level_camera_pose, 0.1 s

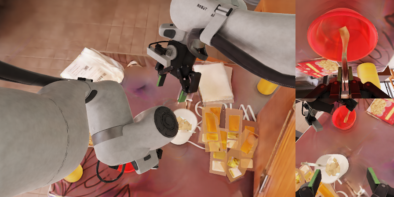R 68 669 398, -26 82 -50, -64 24 73, 85. L -122 775 251, -47 87 10, -19 1 -98, 9. Camera 849, 0 87 50, 100 0 0
R517667349474582450436524573085 L470694313453587510481501402009

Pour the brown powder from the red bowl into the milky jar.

R517667349474582450436524573086 L471695313454588511481502402000
